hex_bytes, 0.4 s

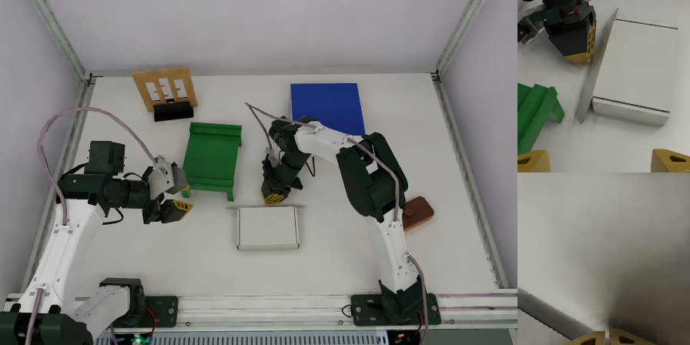R 17 941 453, -45 81 -38, 87 49 3, 0. L -166 752 368, 79 57 22, 26 1 -96, 43. Camera 954, -1 87 50, 100 1 0

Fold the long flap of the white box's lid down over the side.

79180A83580D8027FAFFF80080080080080080084E
